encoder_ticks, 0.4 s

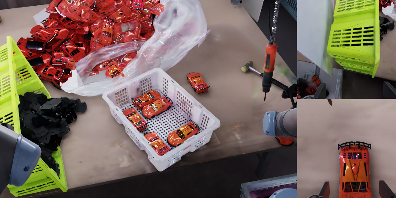R joints -120 -92 -143 -17 97 -20, 313 -605 58, 34 -6 -94, -16 -99 0, 77. L joints -44 -52 -111 -85 70 41, 373 363 425, 49 0 -87, 1 -100 0, 87. Camera -219 214 1095, 62 -29 -73, -42 -91 0
680,1006,426,1853,3152,1817,77,1547,1451,788,1080,2840,2518,87

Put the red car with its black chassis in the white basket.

681,923,417,1947,3148,1828,78,1547,1451,788,1080,2840,2518,87
